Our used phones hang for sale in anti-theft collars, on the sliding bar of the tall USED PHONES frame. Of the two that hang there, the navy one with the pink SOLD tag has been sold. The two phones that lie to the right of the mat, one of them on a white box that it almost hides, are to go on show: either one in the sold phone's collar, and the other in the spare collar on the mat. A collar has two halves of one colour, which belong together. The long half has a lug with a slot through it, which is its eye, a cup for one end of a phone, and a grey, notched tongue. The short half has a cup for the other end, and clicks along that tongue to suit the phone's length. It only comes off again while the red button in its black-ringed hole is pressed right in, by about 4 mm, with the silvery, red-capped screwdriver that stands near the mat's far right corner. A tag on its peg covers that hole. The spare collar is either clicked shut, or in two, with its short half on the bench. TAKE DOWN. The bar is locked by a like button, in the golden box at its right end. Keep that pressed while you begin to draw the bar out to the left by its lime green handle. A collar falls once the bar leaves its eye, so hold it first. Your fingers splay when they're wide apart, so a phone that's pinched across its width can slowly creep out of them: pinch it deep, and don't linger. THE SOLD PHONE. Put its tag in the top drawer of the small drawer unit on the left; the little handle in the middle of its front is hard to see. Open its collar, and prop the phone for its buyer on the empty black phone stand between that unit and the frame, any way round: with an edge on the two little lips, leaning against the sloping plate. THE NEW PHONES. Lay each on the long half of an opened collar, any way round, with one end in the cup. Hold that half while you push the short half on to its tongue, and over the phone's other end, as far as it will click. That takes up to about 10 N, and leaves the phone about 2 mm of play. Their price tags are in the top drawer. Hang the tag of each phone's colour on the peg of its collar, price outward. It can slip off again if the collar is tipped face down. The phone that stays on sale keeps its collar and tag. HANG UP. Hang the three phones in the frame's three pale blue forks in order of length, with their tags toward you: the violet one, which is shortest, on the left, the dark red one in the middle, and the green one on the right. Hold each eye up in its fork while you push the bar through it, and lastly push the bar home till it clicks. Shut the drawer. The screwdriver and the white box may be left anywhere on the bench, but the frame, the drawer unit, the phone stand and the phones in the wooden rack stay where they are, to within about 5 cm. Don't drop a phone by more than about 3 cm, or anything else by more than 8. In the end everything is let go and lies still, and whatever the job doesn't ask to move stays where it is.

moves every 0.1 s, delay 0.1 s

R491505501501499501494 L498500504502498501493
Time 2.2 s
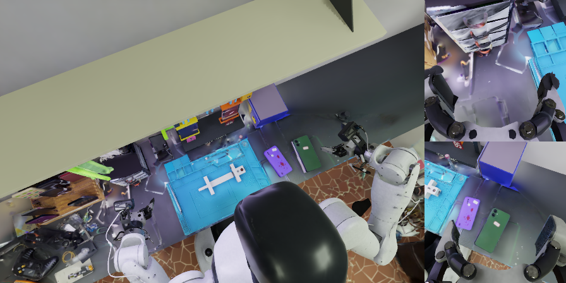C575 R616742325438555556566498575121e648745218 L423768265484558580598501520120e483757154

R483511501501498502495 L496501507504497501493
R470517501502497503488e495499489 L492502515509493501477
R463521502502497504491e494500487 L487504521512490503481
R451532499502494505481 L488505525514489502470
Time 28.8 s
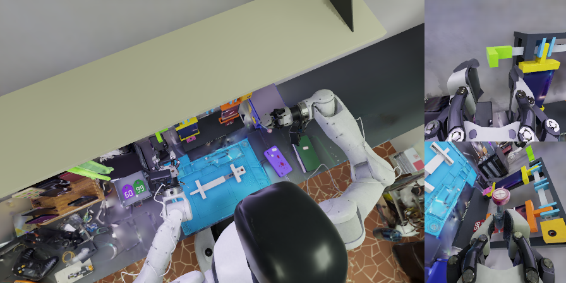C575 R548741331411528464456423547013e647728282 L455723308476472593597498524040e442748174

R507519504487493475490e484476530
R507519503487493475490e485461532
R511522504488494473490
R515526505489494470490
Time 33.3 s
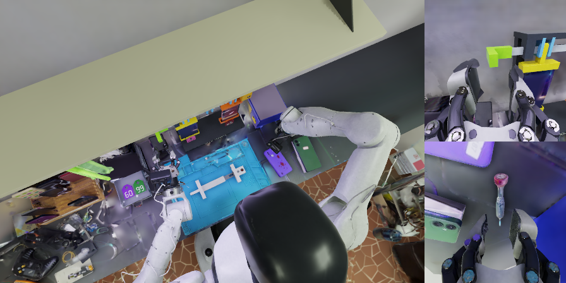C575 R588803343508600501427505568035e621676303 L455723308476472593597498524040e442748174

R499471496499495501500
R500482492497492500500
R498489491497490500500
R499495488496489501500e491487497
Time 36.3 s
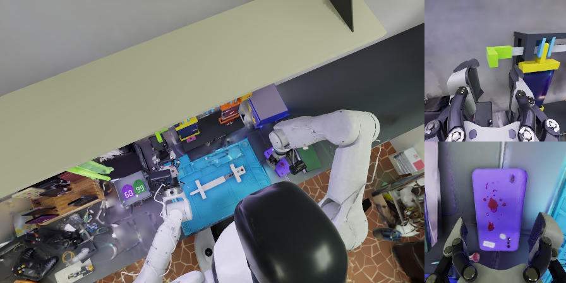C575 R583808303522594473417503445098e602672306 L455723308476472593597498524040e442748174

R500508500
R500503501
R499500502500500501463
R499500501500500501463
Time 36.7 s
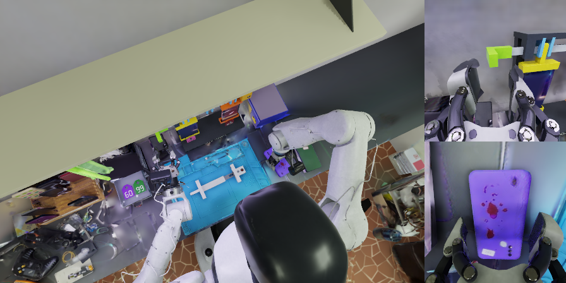C575 R583811302521594473417503445093e602675307 L455723308476472593597498524040e442748174

R500500501500500500475
R500500501500500500484
R500500501500500500484
R500500501500500500484
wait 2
R500495500
R500489500
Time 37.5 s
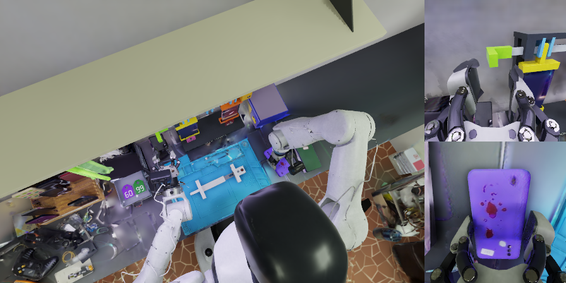C575 R583811303521594472417502445079e602674306 L455723308476472593597498524040e442748174

R500476500
R501465501
R500469502
R499478502
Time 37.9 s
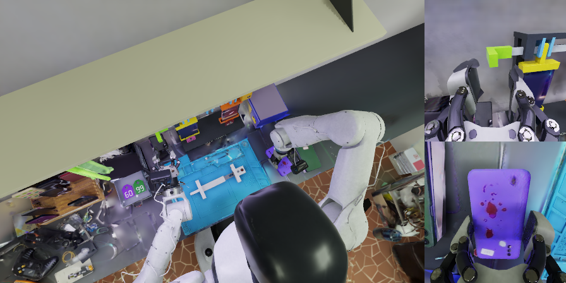C575 R583800303521594472417502444079e604668304 L455723308476472593597498524040e442748174

R500489500
R501496501
hold
hold
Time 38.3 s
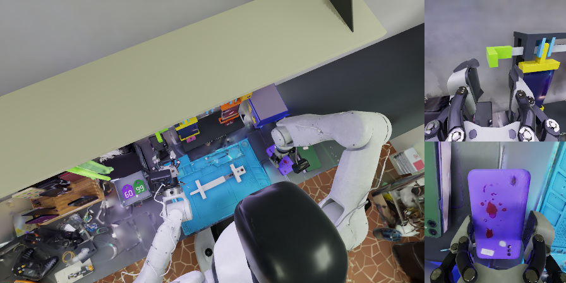C575 R583798303521594473417502444079e605664302 L455723308476472593597498524040e442748174

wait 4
R493500498500505500490
R486499495500510500490
R477499493501514500490
R473499492500517500490
R463498488499522501490
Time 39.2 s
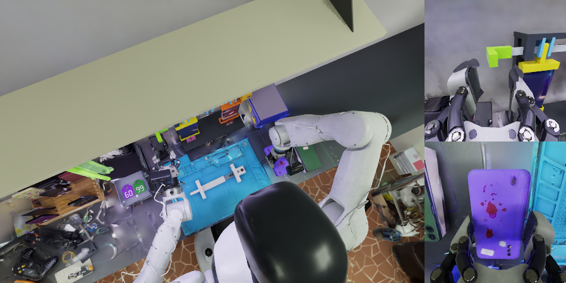C575 R576797301517594470408504460079e605665302 L455723308476472593597498524040e442748174

R455498487500528501490
R451497486500530501490
R452497484500530501490
R452497484500530501490
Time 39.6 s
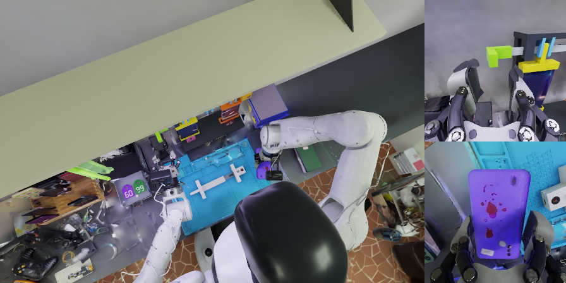C575 R555796297500594466400503508079e605669304 L455723308476472593597498524040e442748174

R453497484500530501490
R454497485500530500490
R453497484499530500490
R454497484500529500490e483509505
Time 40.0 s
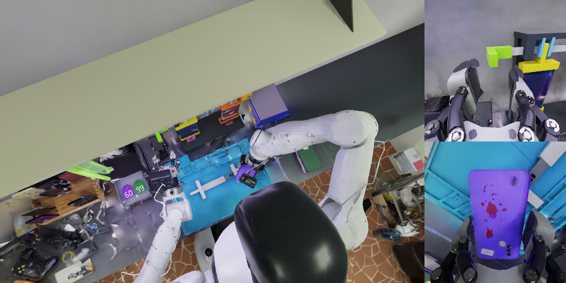C575 R537794293486594469412503548079e602671305 L455723308476472593597498524040e442748174

R455497484500528500490e484513505
R459497483499525500490
R464498485499522500490
R469503486499516500490
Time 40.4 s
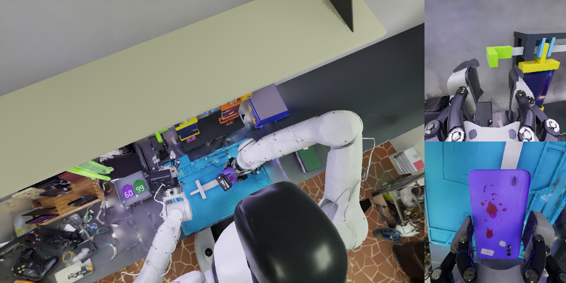C575 R520793289474594478440503580079e594674307 L455723308476472593597498524040e442748174

R470508487500513500490e480520505
R472516487500507500490e478526505
R473522484499502500490
R480520488
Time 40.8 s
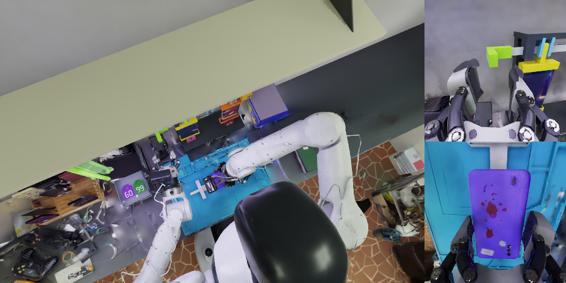C575 R508797285471594482453502588079e586681308 L455723308476472593597498524040e442748174

R486514490
R492507495
R496502497
R498500499
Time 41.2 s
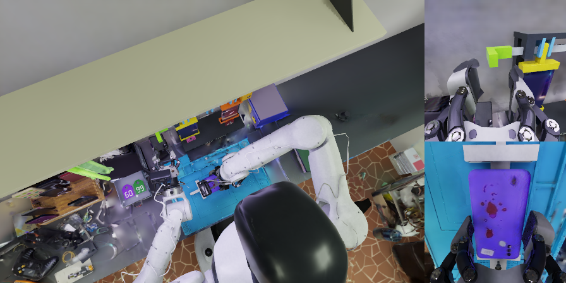C575 R504802283471594482454503589079e579686308 L455723308476472593597498524040e442748174

hold
hold
hold
hold
hold
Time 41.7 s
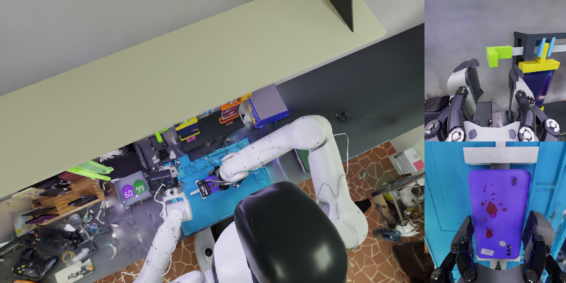C575 R503802282471594482454503589079e579686308 L455723308476472593597498524040e442748174

hold
R500502500
R500503501
R500504501
R500504501
R500505501499499501490
R500505501
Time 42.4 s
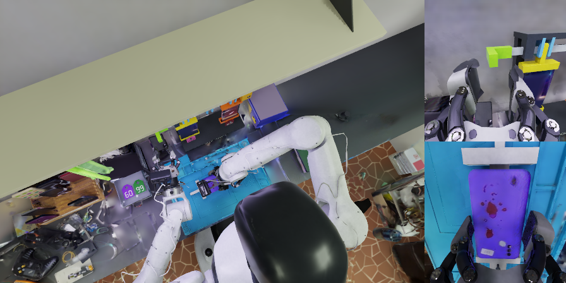C575 R503803282471594482453503588079e578687308 L455723308476472593597498524040e442748174

R502505502
R501505501
R501504501
R501504501
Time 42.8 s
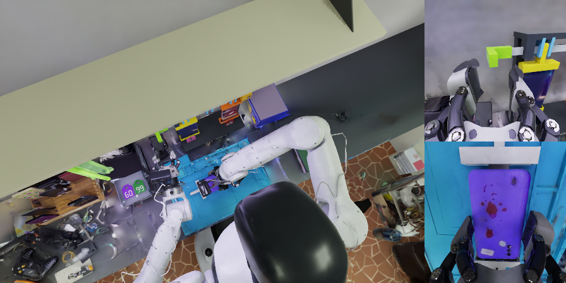C575 R503805283470594481453503588079e578688308 L455723308476472593597498524040e442748174

R501504500
R501505500
R501505500
R501504501
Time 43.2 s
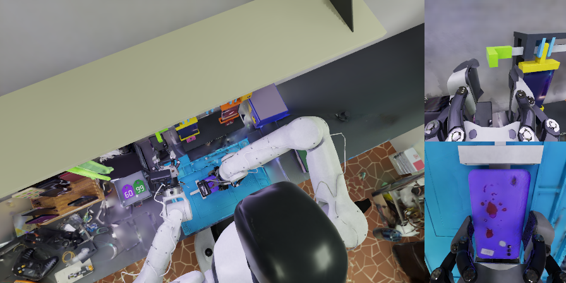C575 R503806283470594481453503588079e578689308 L455723308476472593597498524040e442748174

R501504501
R501504501
R501505500
R501504500
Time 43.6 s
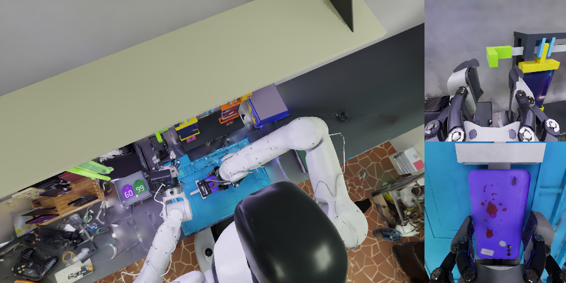C575 R503807283470594481453503588079e578690308 L455723308476472593597498524040e442748174

R500500500
hold
R501500500
R501499500
R501498500
R501498500
R501498501
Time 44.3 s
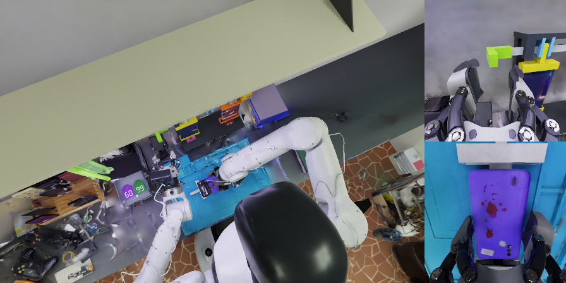C575 R503807282471594481453503588079e577690308 L455723308476472593597498524040e442748173

R501499501
R500499501
hold
R498499500
R495499499
R491499497 L501504498498502500500
R489500495 L502508497495505501500
R493500496500500500514 L504517495490509502500
